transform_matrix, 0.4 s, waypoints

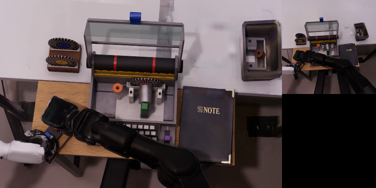R 428 208 35, -28 27 -92, 56 82 7, 15, tips -28 95 159, -33 134 174, -34 100 113, -51 109 108, -69 116 101. L 401 232 34, 75 -40 -53, -51 -85 -8, 25, tips -11 109 152, -9 163 147, 8 124 97, 22 122 94, 44 125 93. Camera 157 -28 1267, 28 -1 -96, -2 -100 0
right matrix: -0.779 0.563 -0.278 0.428 0.499 0.823 0.270 0.208 0.380 0.072 -0.922 0.035; gripper: 0.015; thumb: -0.028 0.095 0.159; index: -0.033 0.134 0.174; middle: -0.034 0.100 0.113; ring: -0.051 0.109 0.108; little: -0.069 0.116 0.101
left matrix: 0.419 -0.513 0.749 0.401 -0.333 -0.855 -0.399 0.232 0.845 -0.082 -0.528 0.034; gripper: 0.025; thumb: -0.011 0.109 0.152; index: -0.009 0.163 0.147; middle: 0.008 0.124 0.097; ring: 0.022 0.122 0.094; little: 0.044 0.125 0.093

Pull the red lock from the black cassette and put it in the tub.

right matrix: -0.781 0.561 -0.276 0.429 0.494 0.824 0.276 0.208 0.382 0.079 -0.921 0.073; gripper: 0.000
left matrix: 0.424 -0.510 0.749 0.401 -0.332 -0.856 -0.395 0.231 0.843 -0.082 -0.532 0.035; gripper: 0.008
